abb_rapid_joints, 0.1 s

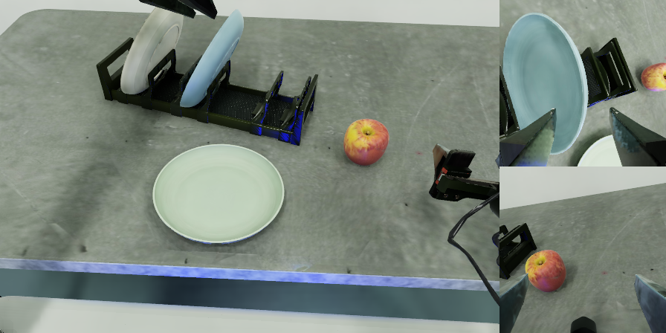R joints 7 0 0 -12 0 11, 237 -271 128, 96 13 -25, 8 -98 -20, 88. L joints -17 108 104 -54 25 7, 432 99 217, 31 -55 -78, -56 -77 31, 44. Camera -150 2 474, 71 2 -70, 5 -100 2
T_ROB_R: MoveAbsJ [7.4,0.3,0.0,-11.9,-0.5,11.5], vmax, fine, tool0;
T_ROB_R: g_MoveTo 87.8;
T_ROB_L: MoveAbsJ [-16.8,108.1,104.1,-54.2,25.1,7.2], vmax, fine, tool0;
T_ROB_L: g_MoveTo 43.7;

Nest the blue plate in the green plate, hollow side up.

T_ROB_L: MoveAbsJ [-17.8,113.4,108.5,-57.0,26.1,7.8], vmax, fine, tool0;
T_ROB_L: g_MoveTo 44.7;
